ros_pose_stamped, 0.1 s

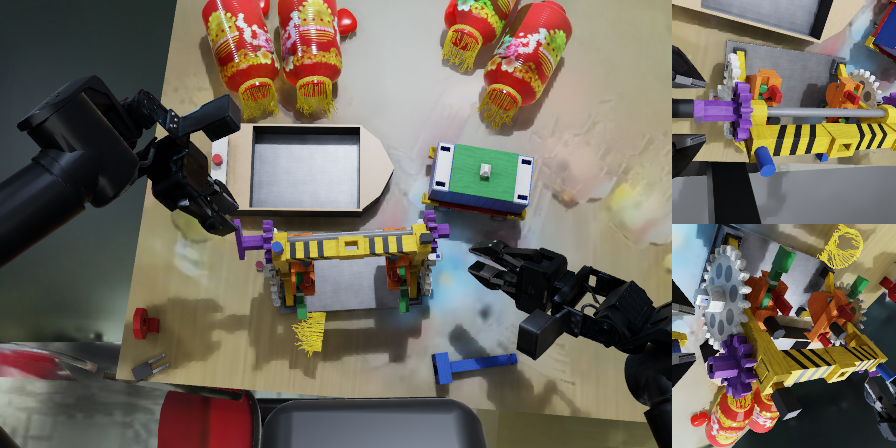R 345 -198 165, 45 74 -50, 71 5 71, 29. L 398 179 219, -39 -51 -77, -87 -6 48, 36. Camera 155 20 1162, 24 0 -97, 0 -100 0
right_pose: {position: {x: 0.3447, y: -0.1983, z: 0.1652}, orientation: {x: -0.476, y: -0.723, z: -0.501, w: 0.019}}
right_gripper: {position: 0.0289}
left_pose: {position: {x: 0.3979, y: 0.1793, z: 0.2185}, orientation: {x: 0.729, y: -0.593, z: 0.013, w: 0.341}}
left_gripper: {position: 0.0364}

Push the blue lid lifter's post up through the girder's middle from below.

right_pose: {position: {x: 0.2943, y: -0.2034, z: 0.1108}, orientation: {x: -0.540, y: -0.719, z: -0.419, w: 0.129}}
right_gripper: {position: 0.0281}
left_pose: {position: {x: 0.3979, y: 0.1793, z: 0.2185}, orientation: {x: 0.730, y: -0.593, z: 0.013, w: 0.340}}
left_gripper: {position: 0.0380}
